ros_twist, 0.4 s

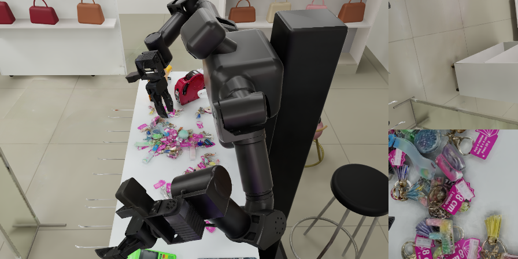R 192 -237 64, -28 17 -94, -52 -85 0, 43. L 377 443 239, 76 -31 -58, -38 -93 0, 103. Camera 221 929 989, -9 -75 -66, -99 12 1

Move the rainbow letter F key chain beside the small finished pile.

right_twist: {linear: {x: -0.001, y: 0.004, z: -0.007}, angular: {x: 0.01, y: 0.01, z: 0.01}}
right_gripper: {position: 0.040}
left_twist: {linear: {x: 0.000, y: 0.000, z: 0.000}, angular: {x: 0.00, y: 0.00, z: 0.00}}
left_gripper: {position: 0.103}
